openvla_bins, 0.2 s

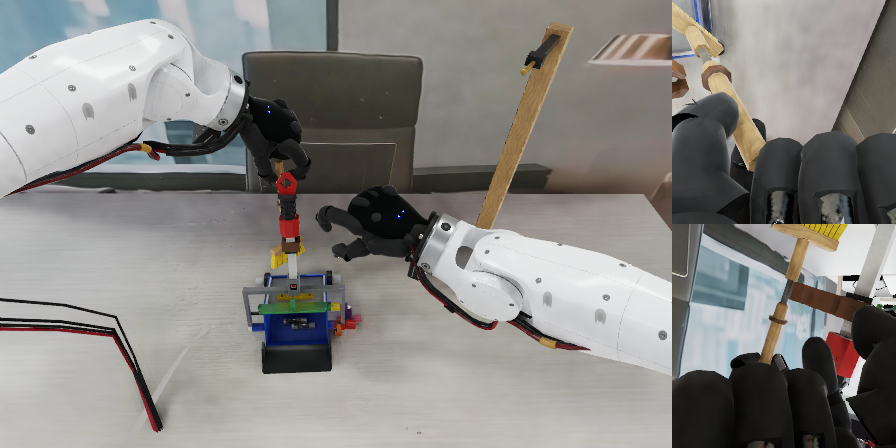R -7 21 618, -76 47 46, 42 88 -21, 21, tips -16 -133 191, -7 -159 190, -19 -117 104, -8 -115 99, 5 -116 88. L -86 -70 664, 3 85 52, 68 -40 61, 10, tips -10 147 195, -8 159 187, -13 122 113, 1 121 103, 13 122 90. Camera 695, 0 -69 -73

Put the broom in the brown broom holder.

128 128 128 128 128 128 63 128 128 128 128 128 128 128 128 128 128 128 128 128 128 128 132 128 128 126 129 129 0 128 128 128 128 128 128 128 128 128 128 128 128 128 128 128
